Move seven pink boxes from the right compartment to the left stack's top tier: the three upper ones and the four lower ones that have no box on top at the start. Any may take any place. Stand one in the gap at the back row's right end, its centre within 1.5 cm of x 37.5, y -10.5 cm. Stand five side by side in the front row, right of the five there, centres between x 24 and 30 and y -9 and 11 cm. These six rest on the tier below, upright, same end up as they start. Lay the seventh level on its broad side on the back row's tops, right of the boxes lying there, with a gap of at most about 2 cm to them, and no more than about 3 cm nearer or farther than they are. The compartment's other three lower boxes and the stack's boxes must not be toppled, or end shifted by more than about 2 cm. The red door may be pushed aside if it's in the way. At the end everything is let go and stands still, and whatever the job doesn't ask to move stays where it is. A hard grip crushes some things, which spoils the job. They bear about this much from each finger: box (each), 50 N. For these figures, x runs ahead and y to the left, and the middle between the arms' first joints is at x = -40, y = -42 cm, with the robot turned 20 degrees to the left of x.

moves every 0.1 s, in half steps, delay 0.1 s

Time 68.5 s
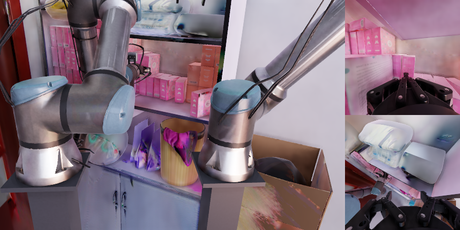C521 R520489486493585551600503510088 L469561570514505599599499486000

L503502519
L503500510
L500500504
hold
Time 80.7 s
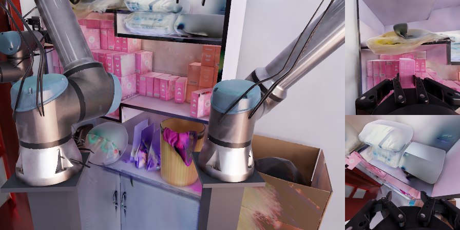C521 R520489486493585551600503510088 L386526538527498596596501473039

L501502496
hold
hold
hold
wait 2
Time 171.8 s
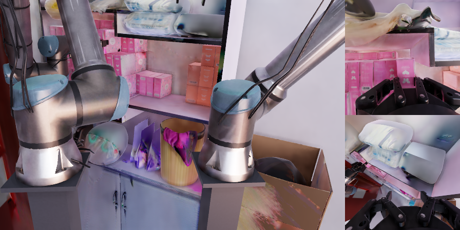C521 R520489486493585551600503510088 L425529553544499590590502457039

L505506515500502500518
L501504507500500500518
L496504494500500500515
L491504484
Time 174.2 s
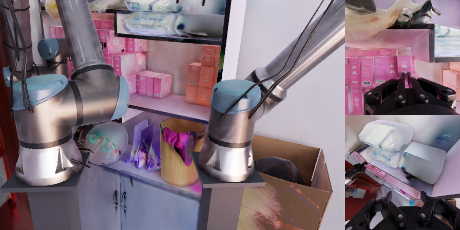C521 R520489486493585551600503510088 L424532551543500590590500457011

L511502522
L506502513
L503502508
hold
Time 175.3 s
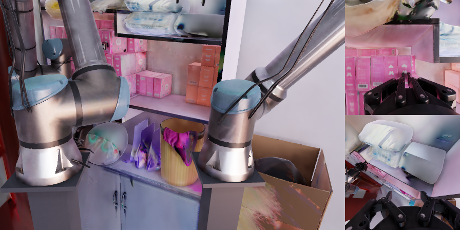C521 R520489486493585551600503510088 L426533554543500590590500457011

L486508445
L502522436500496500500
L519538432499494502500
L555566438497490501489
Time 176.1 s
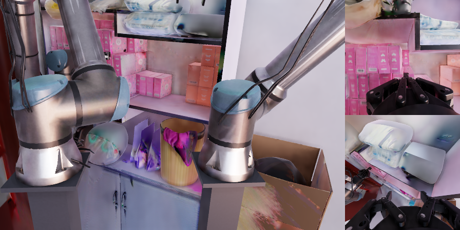C521 R520489486493585551600503510088 L433544543538501593593500462001

L670646495497482501500
L672648511496482500500
L674648523496482500500
L674646538496482500500
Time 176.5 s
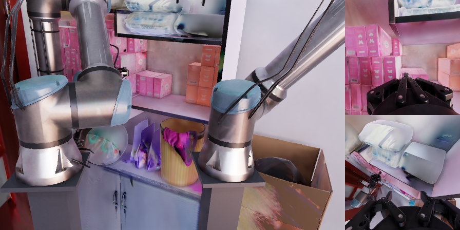C521 R520489486493585551600503510088 L453562542531503595595500469000

L674646549497484501500
L661632560497486501500
L648620570497488501500
L618592576497490501500
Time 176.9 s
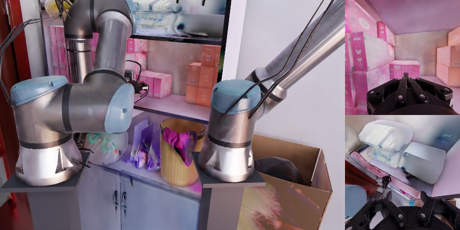C521 R520489486493585551600503510088 L473579548524504597597500476000

L592568576497492501500
L565542569
L542524562
L527512550
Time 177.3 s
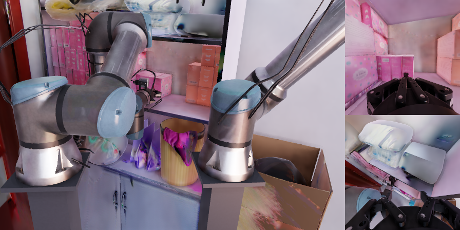C521 R520489486493585551600503510088 L486588558521506598598500479000

L517506539
L509502525
L505500515
L503500508
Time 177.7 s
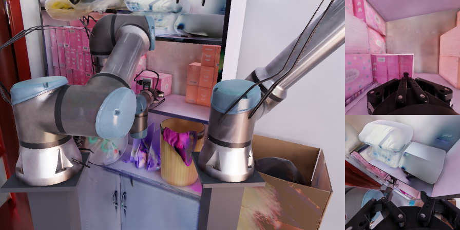C521 R520489486493585551600503510088 L488589562520506598598501480000

L500500504
hold
hold
hold
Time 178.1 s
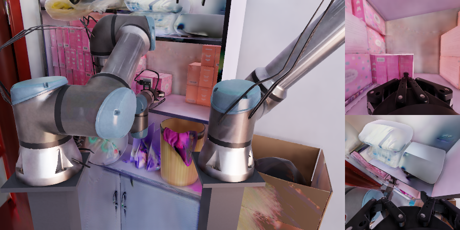C521 R520489486493585551600503510088 L488589563520506598598500480000

hold
hold
L500500500
L501500503
hold
hold
hold
hold
L501500503
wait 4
L507500499
L512500498
L515500495
L517500494
L520500493
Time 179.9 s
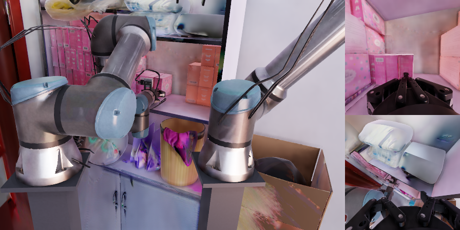C521 R520489486493585551600503510088 L490589563520506598598500480000

L521500491
L518500492
L516502491
L516502491
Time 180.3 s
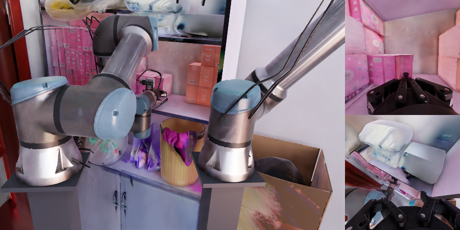C521 R520489486493585551600503510088 L491589563520505598598500480000

L515502491
L512502492
L512502492
L509500493
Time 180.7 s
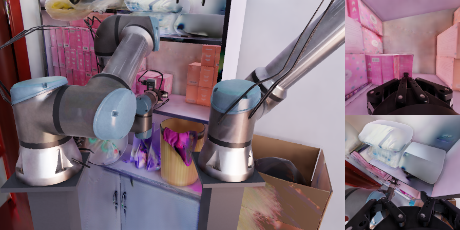C521 R520489486493585551600503510088 L493589562520505598598500480000

L509500493
L509500495
L509500495
L509498495
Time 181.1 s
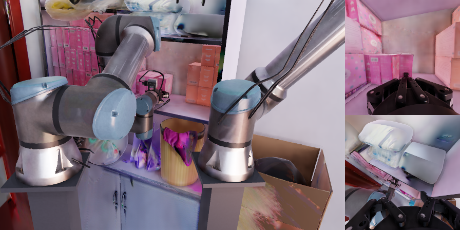C521 R520489486493585551600503510088 L494589561520506598598500480000

L508498497
L508498497
L507498499
L507498499
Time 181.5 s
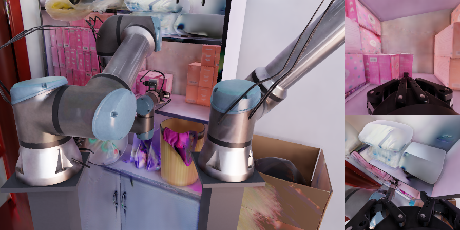C521 R520489486493585551600503510088 L495589561520506598598500480000

L507498499
L507498499
L507498499
L507498499
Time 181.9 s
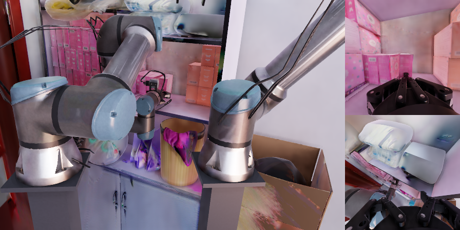C521 R520489486493585551600503510088 L496589560520506598598500480000

L507498499
L505498498
L504498500
hold
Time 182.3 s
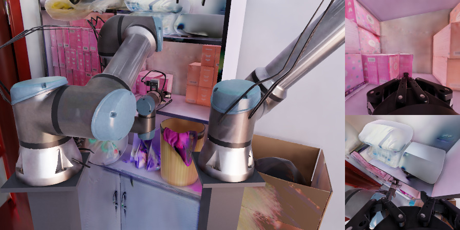C521 R520489486493585551600503510088 L497589560520506598598500480000

hold
L500500500
hold
L499500497
L499500497
L498498495
L497498492
L497498492
L498498495
L497496497
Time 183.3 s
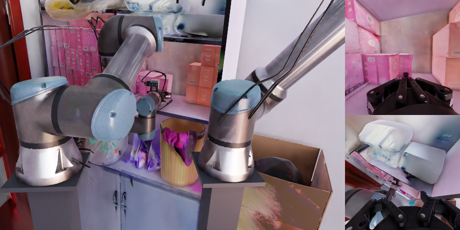C521 R520489486493585551600503510088 L497590559520506598598500480000

L498496499
L498496499
L498496499
hold
hold
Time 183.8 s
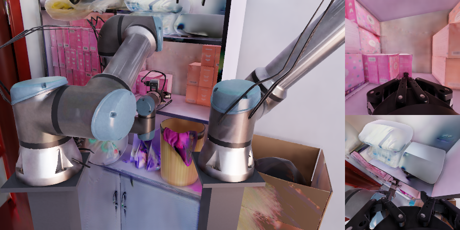C521 R520489486493585551600503510088 L496589559520506598598500480000

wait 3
L501500498
L500500496
L499500491
L498500488
L499498491500500500540
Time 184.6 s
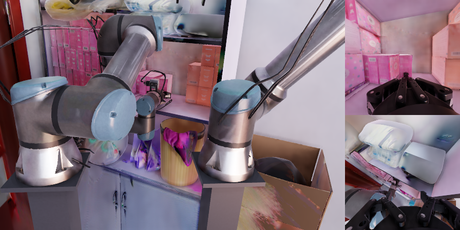C521 R520489486493585551600503510088 L496589559520506598598500480000

L500496496500500500540
L501492503500502500540
L501488507500502500540
L503488508500502500540
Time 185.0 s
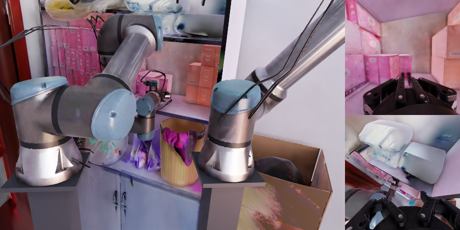C521 R520489486493585551600503510088 L496588558520506598598500479028

L503488508500502500531
L503492514500502500519
L505494519500500500519
L505496526500500500507
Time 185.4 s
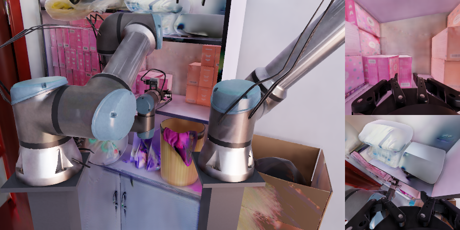C521 R520489486493585551600503510088 L497587559521506598598500479058

L507498531
L507498535
L509500536
L509502536
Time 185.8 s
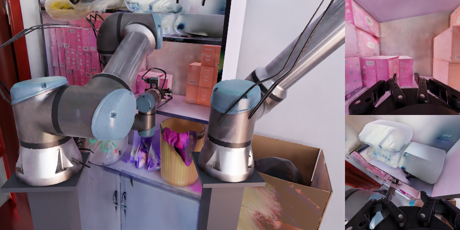C521 R520489486493585551600503510088 L497586562521505598598500479058

L508506533
L507506525500500500460
L504506517500500500460
L503506508500500500460
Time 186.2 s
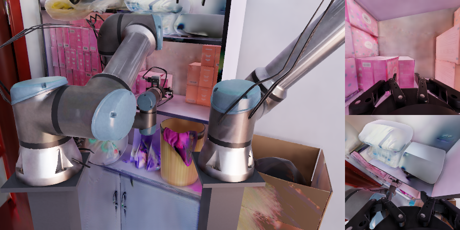C521 R520489486493585551600503510088 L498586567521505598598500479058

L501506503
L502506501500500500460
L503506499498500499463
L501502496498500499463
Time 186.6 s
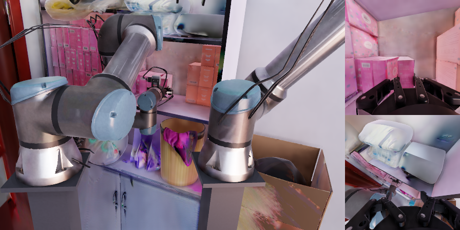C521 R520489486493585551600503510088 L498586567521505598598500479037

L500498494498500499463
L499492491
L500488489
L501488492
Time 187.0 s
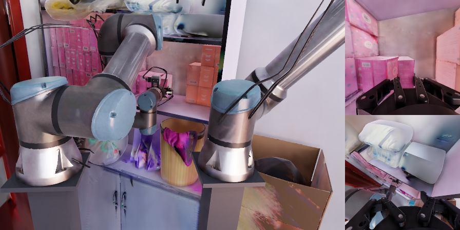C521 R520489486493585551600503510088 L498586566521505598598500479037

L500490496
L501494498
hold
hold
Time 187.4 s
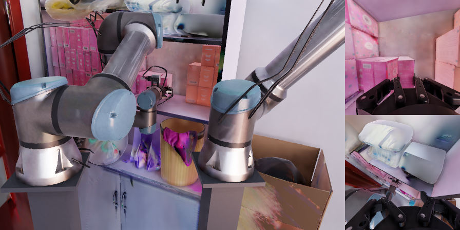C521 R520489486493585551600503510088 L498585566521506598598500479037

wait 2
L499498487
L496496477
L490492451
L485488429
L478484409
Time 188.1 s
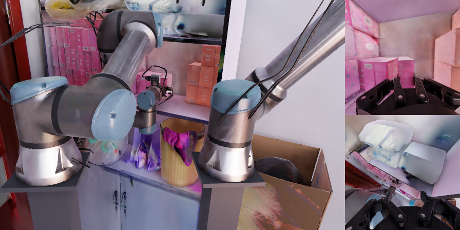C521 R520489486493585551600503510088 L498584563521506598598500479037

L475482397
L460468380502504501490
L446456366
L416434354502506501490
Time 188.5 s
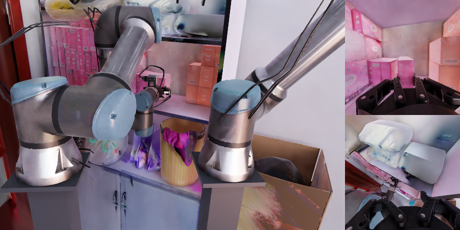C521 R520489486493585551600503510088 L494581549522505597598500478037

L391416346502508501490
L363400352502504501490
L345390360
L332382372504498500490
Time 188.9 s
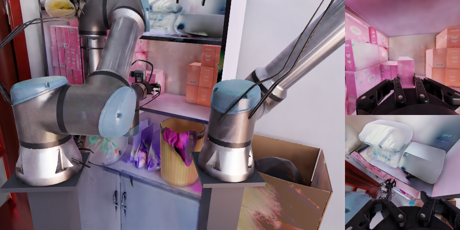C521 R520489486493585551600503510088 L480571532524505597597500476037

L323378382
L320376391504494500490
L317374398504494501490
L317368409504494501490
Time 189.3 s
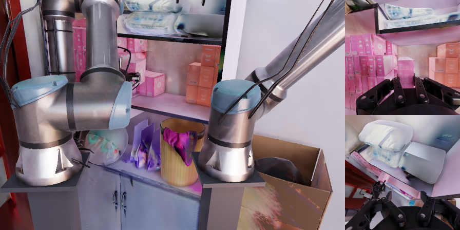C521 R520489486493585551600503510088 L458556518523503597597500477037

L317362418504494501490
L332360441
L347360462504498500490
L378378492503502499490
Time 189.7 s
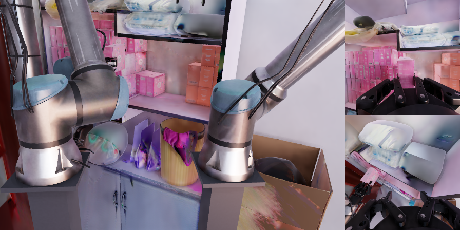C521 R520489486493585551600503510088 L437540510521502598598501479037

L406396514503506499490
L435424528503508499490
L457444537502510501490
L473466530502508501490
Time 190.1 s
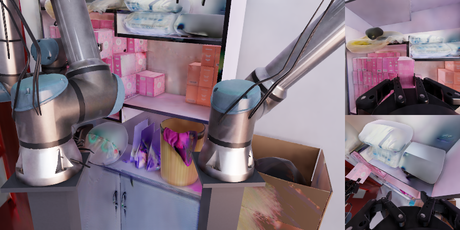C521 R520489486493585551600503510088 L426528511523501597597501477037

L485480522
L490490513
L495494507
L499498504
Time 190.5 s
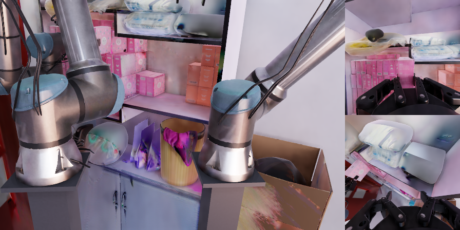C521 R520489486493585551600503510088 L424526514525500597597501475037

hold
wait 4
L499502508498504499490
L499502519497508501490
L500504537497516501490
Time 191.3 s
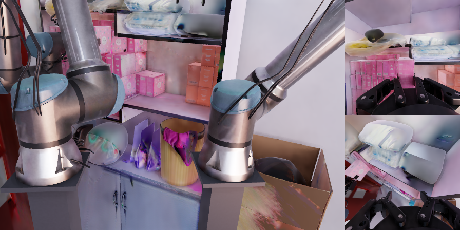C521 R520489486493585551600503510088 L424525514526500597597501474037

L502504553497522501490
L507504563497526501490
L512506572497528501490
L520506579500524500490
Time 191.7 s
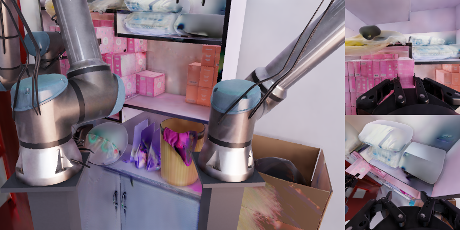C521 R520489486493585551600503510088 L425526520533501594594501467037

L526508586500520500490
L533508595500512500490
L539510602500508500490
L540510600
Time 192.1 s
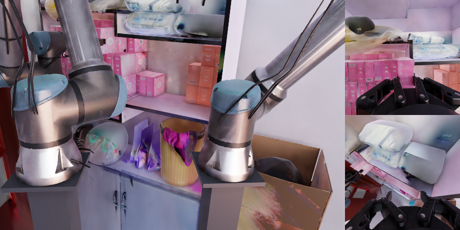C521 R520489486493585551600503510088 L427527530542502591591502458037

L538510597
L534510587
L530510577
L523508565
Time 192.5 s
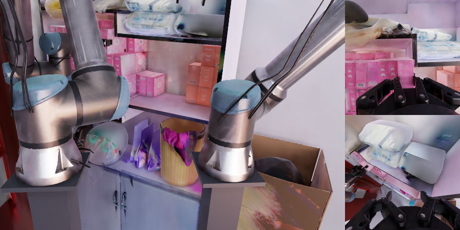C521 R520489486493585551600503510088 L432528541543502590590502457037

L519508555
L512506539501500498520
L507504525501500498520
L505504515501500498520
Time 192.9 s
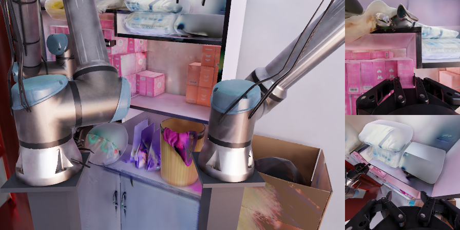C521 R520489486493585551600503510088 L434529549543501590590501457037

L501502507501500498520
L498502495500500500516
L493502486
L485502468
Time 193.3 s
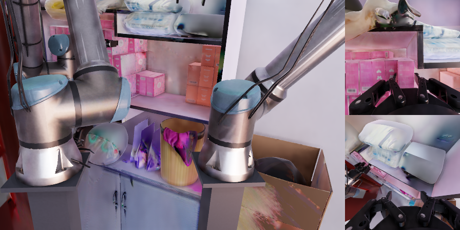C521 R520489486493585551600503510088 L435529549543501590590501457057

L477500450
L476498447
L477496450
L483498463502500501493
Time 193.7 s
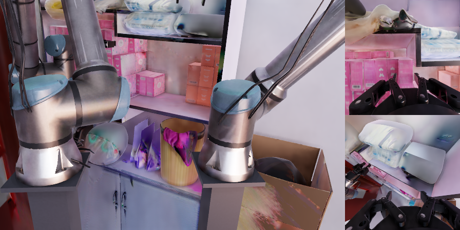C521 R520489486493585551600503510088 L432529544543501590590501457057

L489498474502500501493
L495502485500500500460
L499504491500500500460
L503510497501500498460
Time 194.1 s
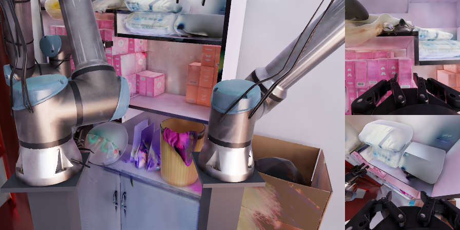C521 R520489486493585551600503510088 L431529542543501590590501457050

L507516499501500498460
L506520500499500497473
L506520500499500497489
L510514508
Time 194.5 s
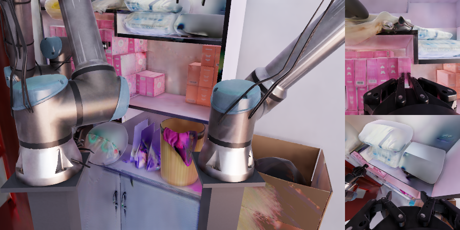C521 R520489486493585551600503510088 L431531541543500590590500457011

L511510515
L515506528
L516504535
L517502537
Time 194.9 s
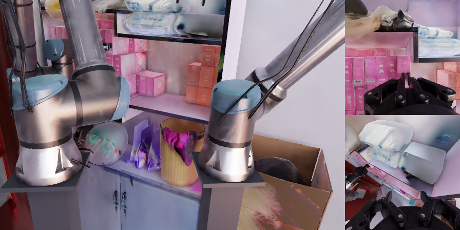C521 R520489486493585551600503510088 L433532544543500590590500457010

L518502540
L516500535
L514500529
L510500519
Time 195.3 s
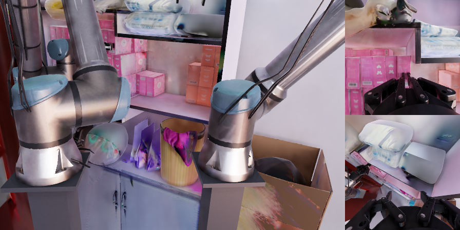C521 R520489486493585551600503510088 L435532548543500590590500457010

L506502513
L504502506
hold
hold
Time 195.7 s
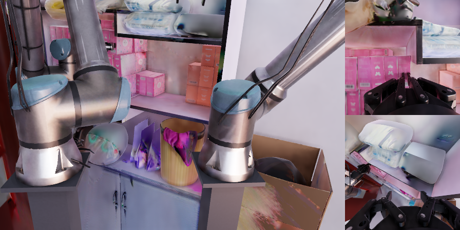C521 R520489486493585551600503510088 L436532550543500590590500457010

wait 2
L495500491
L490500483
L474498464500500500540
L460496445500500500540
L431488431499500502540
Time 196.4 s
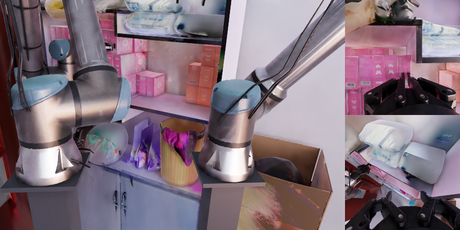C521 R520489486493585551600503510088 L435533548543501590590499457010

L408484424497500503540
L396482426494500504540
L392482431494500504540
L408484444494500504537
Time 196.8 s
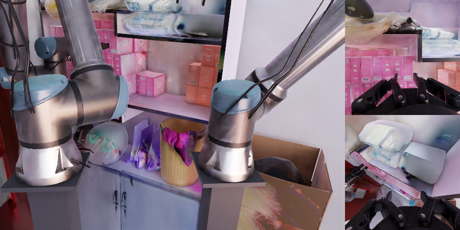C521 R520489486493585551600503510088 L423531539543503590590500457051

L427486456495500502537
L452490470497500501525
L473492481499500502511
L485494490
